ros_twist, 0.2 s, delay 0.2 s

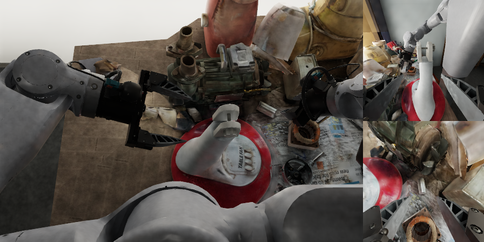R 345 -100 92, 33 34 -88, 72 -69 0, 52. L 228 180 279, -11 -95 -29, -99 12 -1, 83. Camera 2 200 838, 37 -3 -93, 0 -100 3

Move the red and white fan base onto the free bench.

right_twist: {linear: {x: 0.038, y: 0.058, z: -0.119}, angular: {x: 0.02, y: -0.01, z: -0.16}}
right_gripper: {position: 0.052}
left_twist: {linear: {x: -0.037, y: -0.146, z: -0.047}, angular: {x: 0.01, y: 0.00, z: 0.04}}
left_gripper: {position: 0.083}
